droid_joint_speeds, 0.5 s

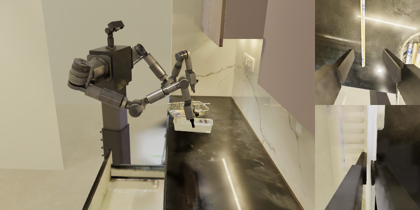R joints 157 -106 -103 -49 3 102 11, 605 -73 258, 25 4 -97, 17 -98 0, 4. L joints -127 -79 118 -118 -24 137 -67, 487 414 341, 19 9 -98, 48 -88 1, 42. Camera 944 -1678 989, -32 88 -34, 94 34 0

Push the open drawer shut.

[0.01, 0.00, 0.00, 0.01, 0.00, 0.00, 0.00, 0.47, 0.00, 0.00, 0.00, 0.00, 0.00, 0.00, 0.00, 0.47]
